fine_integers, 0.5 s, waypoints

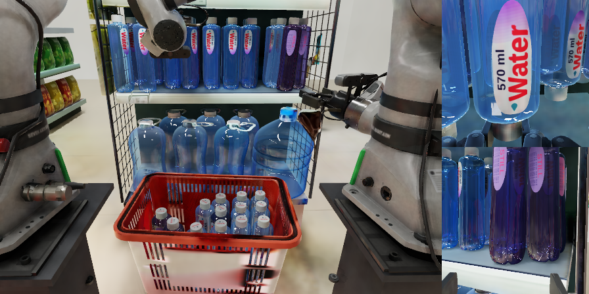R 442 -311 559, 91 39 11, 39 -92 0, 89. L 593 145 769, 98 13 13, -14 99 0, 30. Camera -424 -1 735, 92 -3 -39, -3 -100 1
44172,-31106,55867,-18823,-3828,-20902,8920,59318,14499,76896,-947,14391,1160,2991

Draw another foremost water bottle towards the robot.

44201,-31130,55819,-18842,-3868,-20831,8915,59702,14602,77707,-1000,14470,1095,6
